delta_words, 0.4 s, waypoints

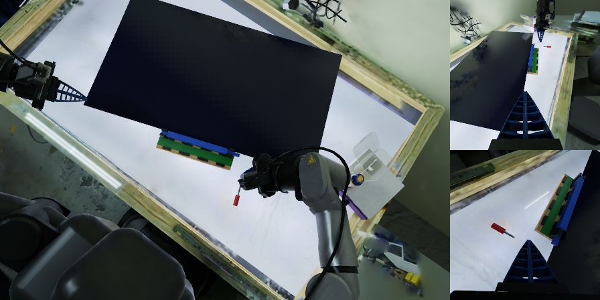R 93 874 103, -58 81 5, -22 -22 95, 0. L -358 741 293, 84 53 -12, -14 -1 -99, 0. Camera 927, 4 98 20, 100 -4 0

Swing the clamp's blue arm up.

R right 10 down 3 away 31 tipnear 7 cw 23 tipleft 14 L right 0 tipaway 0
